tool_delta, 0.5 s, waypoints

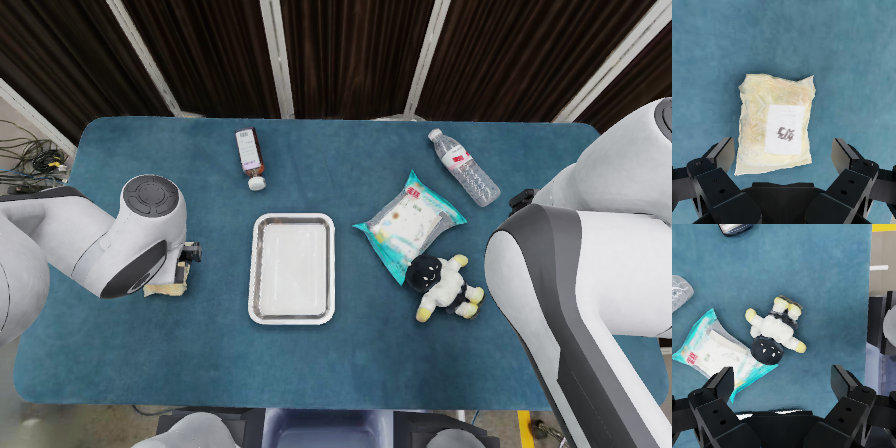R 266 551 160, 1 100 0, -7 0 -100, 85. L -355 784 219, -33 94 -2, -94 -34 -6, 85. Camera 868, 1 93 36, 100 -1 0

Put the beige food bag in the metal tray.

L498489556499499505500
